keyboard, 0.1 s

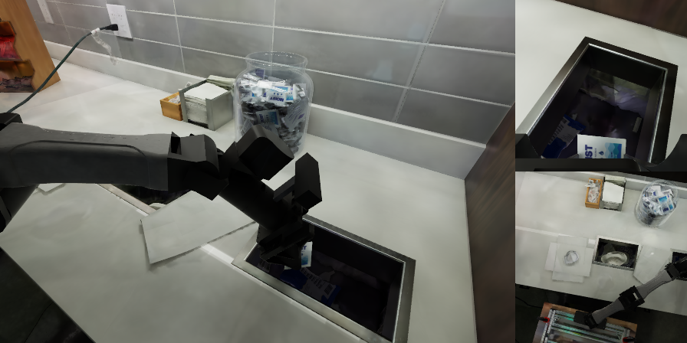R 79 391 277, 76 63 -12, -14 -2 -99, 48. Camera 410, 2 60 80, 100 -3 0

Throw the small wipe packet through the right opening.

> r1 x10
